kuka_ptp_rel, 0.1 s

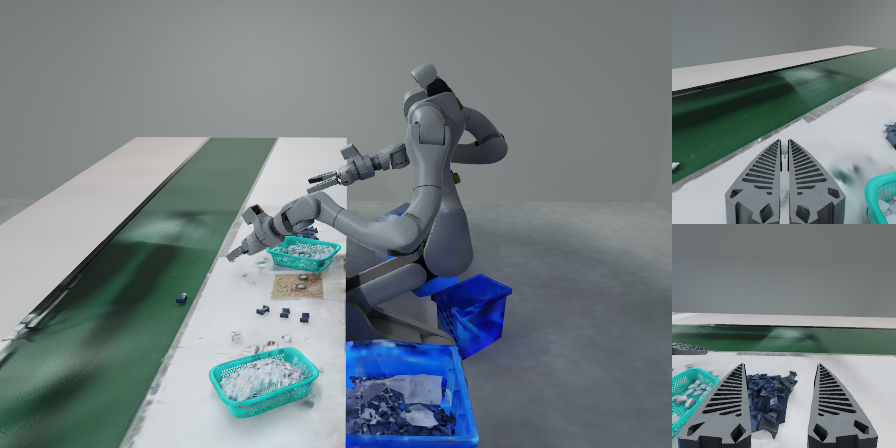R joints -142 3 8 -166 4 -24 7, 220 -249 181, 94 2 -35, 2 -100 0, 119. L joints 67 40 14 -120 -38 53 -6, 450 107 52, 67 -45 -59, -56 -83 0, 11. Base. Camera 86 1893 815, 2 -94 -34, -100 -2 0

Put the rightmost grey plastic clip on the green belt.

R: GRIP(119.2)
L: PTP_REL {A1 -2.81, A2 -3.17, A3 0.51, A4 2.99, A5 0.22, A6 1.52, A7 3.06}
L: GRIP(7.1)
